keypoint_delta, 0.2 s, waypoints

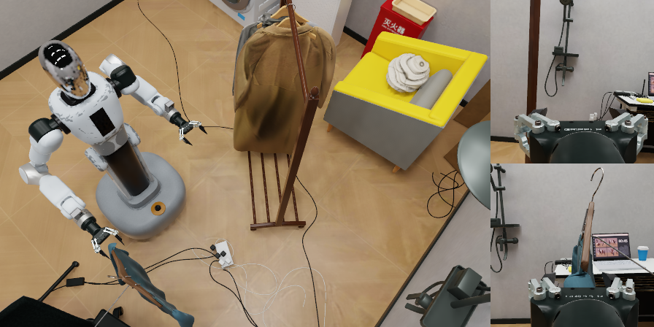R -539 1579 382, 76 4 -65, -65 4 -76, 76. L -218 1617 965, 73 4 -69, -68 -10 -73, 101. Camera 2575, 1 89 46, 100 -1 0

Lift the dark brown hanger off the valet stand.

R502441478497500496502510504
